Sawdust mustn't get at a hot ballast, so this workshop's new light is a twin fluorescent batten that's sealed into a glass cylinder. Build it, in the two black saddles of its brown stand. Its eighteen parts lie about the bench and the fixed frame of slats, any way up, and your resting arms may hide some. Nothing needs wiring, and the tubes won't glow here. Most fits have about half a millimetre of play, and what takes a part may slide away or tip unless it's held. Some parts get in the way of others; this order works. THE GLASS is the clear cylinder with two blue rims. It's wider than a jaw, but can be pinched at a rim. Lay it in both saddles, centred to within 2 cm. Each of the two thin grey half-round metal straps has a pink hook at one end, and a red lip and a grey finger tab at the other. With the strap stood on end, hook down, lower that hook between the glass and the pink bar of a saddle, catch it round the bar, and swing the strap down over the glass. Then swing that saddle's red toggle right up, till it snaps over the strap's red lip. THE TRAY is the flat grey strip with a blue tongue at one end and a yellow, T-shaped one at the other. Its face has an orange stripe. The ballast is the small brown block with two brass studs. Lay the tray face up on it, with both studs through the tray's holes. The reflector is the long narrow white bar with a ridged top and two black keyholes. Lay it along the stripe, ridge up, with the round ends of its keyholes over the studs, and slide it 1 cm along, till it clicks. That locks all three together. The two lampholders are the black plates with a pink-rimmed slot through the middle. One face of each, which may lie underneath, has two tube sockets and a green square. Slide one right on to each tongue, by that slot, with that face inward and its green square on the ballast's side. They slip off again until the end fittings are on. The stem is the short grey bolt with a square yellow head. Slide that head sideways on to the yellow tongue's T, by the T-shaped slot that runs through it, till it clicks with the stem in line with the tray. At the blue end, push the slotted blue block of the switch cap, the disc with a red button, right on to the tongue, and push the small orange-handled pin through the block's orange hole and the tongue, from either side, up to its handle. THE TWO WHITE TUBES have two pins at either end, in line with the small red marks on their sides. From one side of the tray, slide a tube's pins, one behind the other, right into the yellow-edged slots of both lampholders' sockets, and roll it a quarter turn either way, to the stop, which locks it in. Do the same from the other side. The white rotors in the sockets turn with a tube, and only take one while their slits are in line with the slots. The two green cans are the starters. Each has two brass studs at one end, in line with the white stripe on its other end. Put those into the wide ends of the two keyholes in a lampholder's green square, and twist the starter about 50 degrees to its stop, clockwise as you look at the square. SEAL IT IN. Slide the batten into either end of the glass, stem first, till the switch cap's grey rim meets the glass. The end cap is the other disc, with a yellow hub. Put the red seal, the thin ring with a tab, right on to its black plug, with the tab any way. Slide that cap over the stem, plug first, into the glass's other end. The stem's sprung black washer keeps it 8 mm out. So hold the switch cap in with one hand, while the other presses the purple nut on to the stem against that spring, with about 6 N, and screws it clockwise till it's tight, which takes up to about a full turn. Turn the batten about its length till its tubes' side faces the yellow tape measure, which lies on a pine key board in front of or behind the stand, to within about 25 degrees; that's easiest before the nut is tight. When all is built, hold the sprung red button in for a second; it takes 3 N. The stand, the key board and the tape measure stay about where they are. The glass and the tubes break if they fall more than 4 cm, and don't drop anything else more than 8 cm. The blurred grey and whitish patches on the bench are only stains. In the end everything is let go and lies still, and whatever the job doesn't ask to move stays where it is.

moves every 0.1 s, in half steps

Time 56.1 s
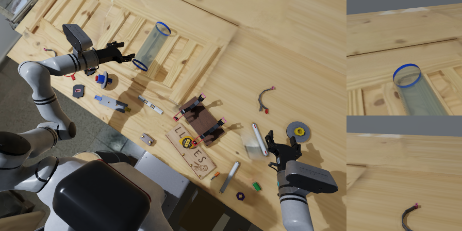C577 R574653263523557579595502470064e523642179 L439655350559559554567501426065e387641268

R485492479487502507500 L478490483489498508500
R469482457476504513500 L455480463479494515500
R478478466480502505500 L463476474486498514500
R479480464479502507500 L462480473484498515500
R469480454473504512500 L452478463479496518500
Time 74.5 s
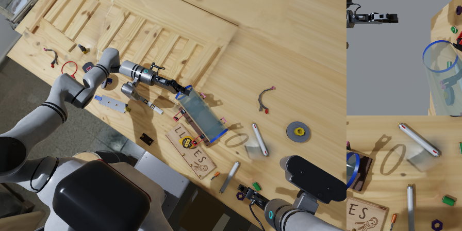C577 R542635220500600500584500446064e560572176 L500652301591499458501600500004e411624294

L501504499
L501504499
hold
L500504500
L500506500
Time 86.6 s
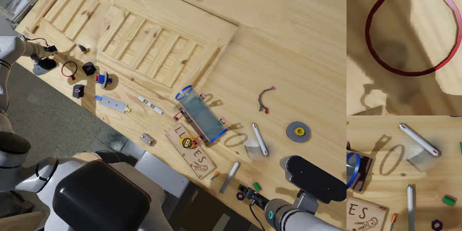C577 R542635220500600500584500446064e560572176 L329688372476586545411500454013e355607283

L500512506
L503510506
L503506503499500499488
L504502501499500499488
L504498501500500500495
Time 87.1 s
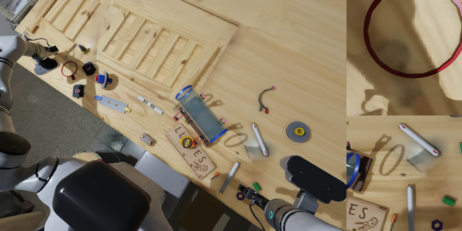C577 R542635220500600500584500446064e560572176 L330689373477587544411500454000e357608285

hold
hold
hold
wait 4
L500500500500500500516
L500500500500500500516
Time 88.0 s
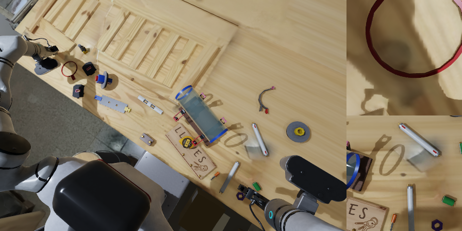C577 R542635220500600500584500446064e560572176 L330689373477587544411500454003e357608285

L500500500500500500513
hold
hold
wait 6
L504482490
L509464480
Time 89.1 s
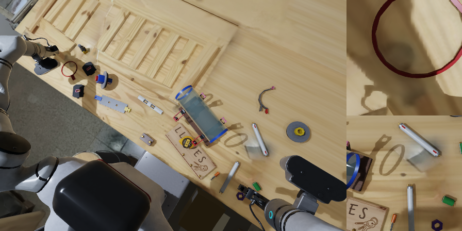C577 R542635220500600500584500446064e560572176 L331687371477587544411500454016e355607284

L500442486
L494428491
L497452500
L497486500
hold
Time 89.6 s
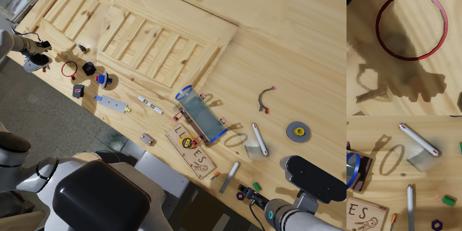C577 R542635220500600500584500446064e560572176 L331676370476586544411499454016e351601281

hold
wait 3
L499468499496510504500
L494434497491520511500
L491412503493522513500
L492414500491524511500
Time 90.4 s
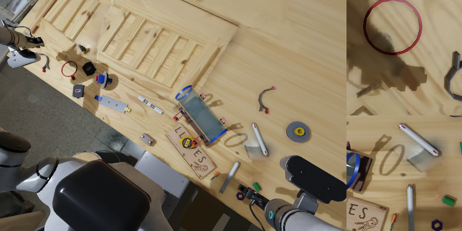C577 R542635220500600500584500446064e560572176 L330664369477588542406490468016e350594282

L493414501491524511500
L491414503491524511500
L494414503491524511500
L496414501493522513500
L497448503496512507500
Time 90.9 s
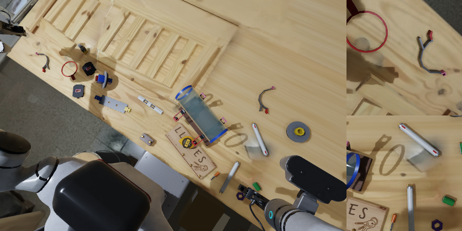C577 R542635220500600500584500446064e560572176 L328644368476589539403478490016e350582284

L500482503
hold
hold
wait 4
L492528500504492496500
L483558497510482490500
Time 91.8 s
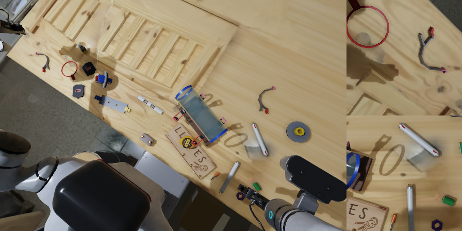C577 R542635220500600500584500446064e560572176 L328645369476588540403480487016e351581285

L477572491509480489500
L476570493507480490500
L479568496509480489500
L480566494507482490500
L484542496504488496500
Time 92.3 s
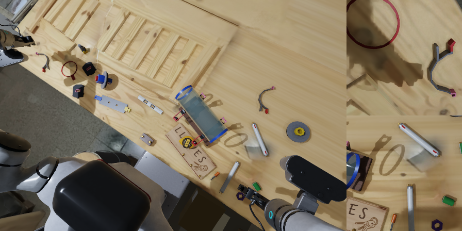C577 R542635220500600500584500446064e560572176 L323663368478587543406492468016e348592280

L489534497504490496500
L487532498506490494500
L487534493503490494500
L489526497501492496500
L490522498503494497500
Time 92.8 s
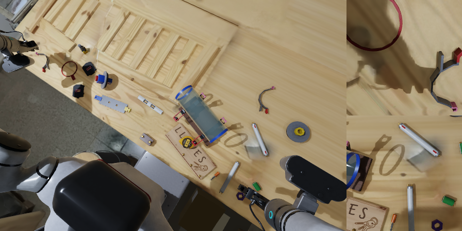C577 R542635220500600500584500446064e560572176 L320670367478587544408497460016e348597279

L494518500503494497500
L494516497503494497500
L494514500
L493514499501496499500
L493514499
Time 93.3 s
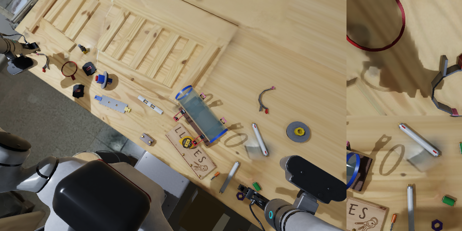C577 R542635220500600500584500446064e560572176 L319674367478587545410500457016e349599279

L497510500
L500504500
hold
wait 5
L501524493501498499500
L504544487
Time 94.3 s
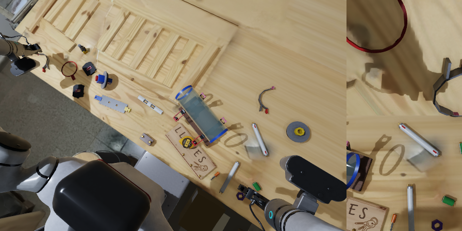C577 R542635220500600500584500446064e560572176 L319677367478586546410501456016e349601278

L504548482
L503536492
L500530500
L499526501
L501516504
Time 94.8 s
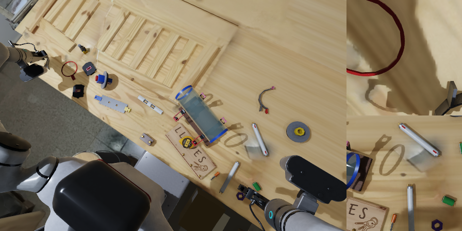C577 R542635220500600500584500446064e560572176 L320686365478586545410501456016e350605277

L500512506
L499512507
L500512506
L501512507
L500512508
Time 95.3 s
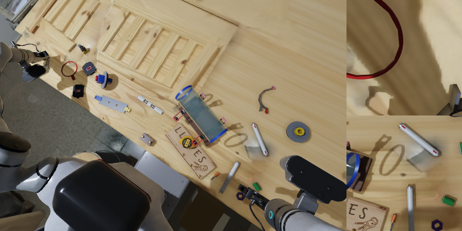C577 R542635220500600500584500446064e560572176 L319688366478586545410500456016e352607279

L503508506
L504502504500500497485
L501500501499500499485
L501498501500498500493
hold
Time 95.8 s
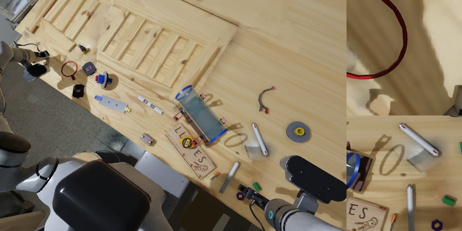C577 R542635220500600500584500446064e560572176 L319689367478587545411501455003e353607281

hold
hold
hold
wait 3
R476492518501506510460 L501482499
R450484535505510520460 L506466497500500497498
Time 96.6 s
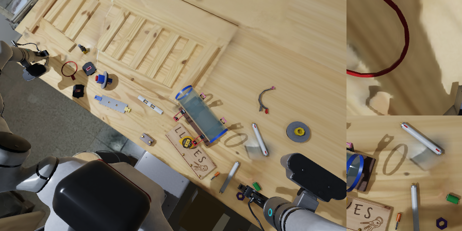C577 R539634222496600501582504443042e560572177 L320687367478587545411501455003e352606280

R447484538507508518465e498484513 L501462499
R450484535506508517484e497482511 L524464487500498489498
R450480538506512517494 L548464478500498480498
R450482538504510518500 L548468475499498479498
R452484536504508518500 L547470471499498479498
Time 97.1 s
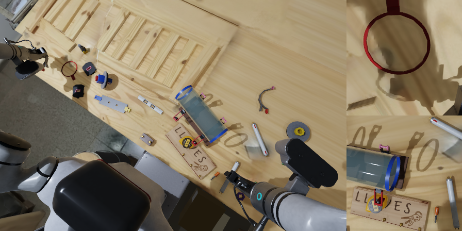C577 R526629232480598507574520436017e560570182 L329678363490589545412513454003e347602274

R450484535504508518500 L554468472497498477498
R450484535504508518500 L555468471497496477498
R466490522504504513500 L537478483499498484498
R466490522503504514500 L537480481499498484498
R457486531503508517500 L551472475496496479498
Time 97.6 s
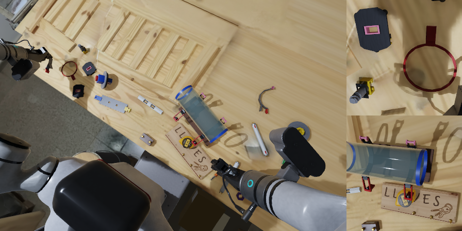C577 R515626239467594511566532432017e560571186 L341671356505590543417527451003e344599269

R449484536501508518500 L560466472496498476498
R466490522501504513500 L536478482497498486498
R466488522501504513500 L537480481497498486498
R457484531503508517500 L553472476496498479498
R449482536503508520500 L561466474496498476498
